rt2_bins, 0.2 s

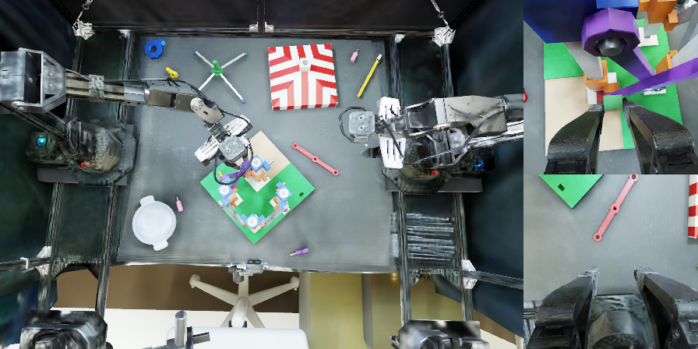R -8 -260 210, 1 33 -94, 100 0 1, 33. L -44 40 133, -48 -44 -76, -66 75 -2, 17. Camera -218 -22 935, 18 1 -98, 3 -100 0

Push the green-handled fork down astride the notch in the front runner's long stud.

0 128 128 128 128 128 128 113 128 128 128 118 139 128 255
